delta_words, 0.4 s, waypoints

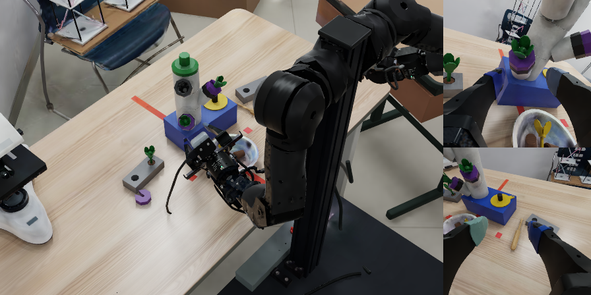R 189 916 1081, -89 30 34, 36 1 93, 49. L -61 1000 945, -51 -4 86, 79 -42 45, 50. Camera 1126, 0 74 67, 100 0 0

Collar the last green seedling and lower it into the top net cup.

R right 0 open 1 L left 16 down 12 near 31 tipnear 8 ccw 5 tipright 1 open 1
